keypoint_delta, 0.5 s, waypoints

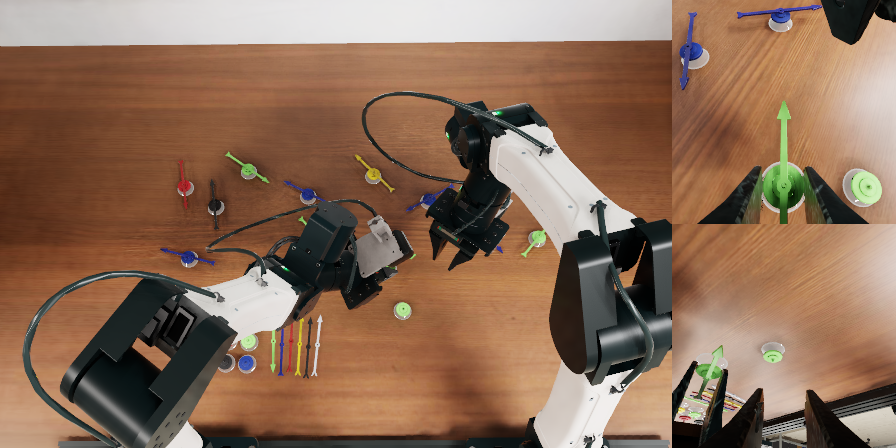R 157 793 275, -21 93 -32, 79 -4 -62, 23. L 72 841 276, 69 67 28, 39 -2 -92, 22. Camera 897, -1 92 38, 100 1 0

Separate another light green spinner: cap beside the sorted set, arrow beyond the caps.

R453513511479496514474496495 L501490457467500572474499525
